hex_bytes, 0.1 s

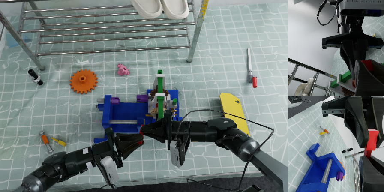R -1 680 211, -97 21 11, -14 -88 46, 5. L -19 665 177, 94 4 34, 13 87 -47, 11. Camera 899, -1 90 43, 100 1 0

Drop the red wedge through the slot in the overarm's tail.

800800800800800800C327F980C7F580A7E87F9FFF
